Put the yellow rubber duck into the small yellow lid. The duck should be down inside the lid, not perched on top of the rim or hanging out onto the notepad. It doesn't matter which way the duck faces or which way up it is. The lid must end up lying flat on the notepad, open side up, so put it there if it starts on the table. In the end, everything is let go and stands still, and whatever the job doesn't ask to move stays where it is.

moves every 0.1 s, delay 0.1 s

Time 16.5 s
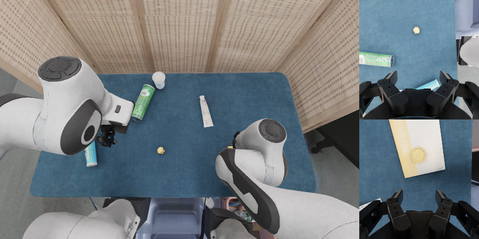C569 R558686276500600500484500401065e555547188 L446642288497600496482496402085e428555174

R467499502
R466500502
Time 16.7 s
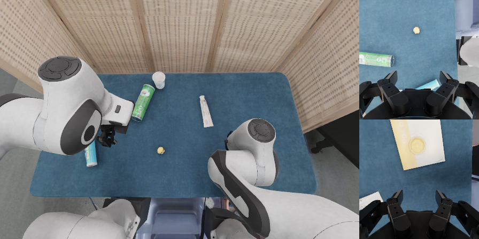C569 R551686276500600500484500401065e554547188 L446642288497600496482496402085e428555174

R467501503
R467501503
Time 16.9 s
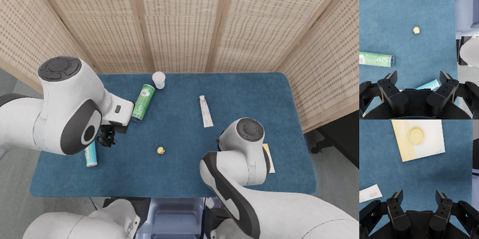C569 R543686277500600500484500401065e553547189 L446642288497600496482496402085e428555174

R467500503
R467500502
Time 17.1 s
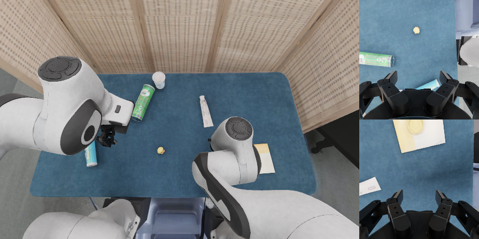C569 R536686278500600500484500401065e552547191 L446642288497600496482496402085e428555174

R467500503
R467500503
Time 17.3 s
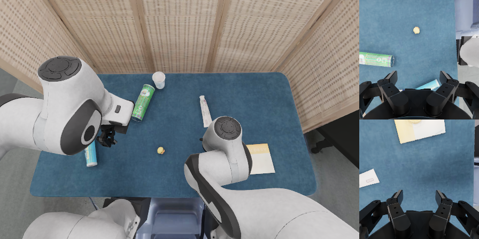C569 R529686278500600500484500401065e551547192 L446642288497600496482496402085e428555174

R467500503499500499496
R467500502
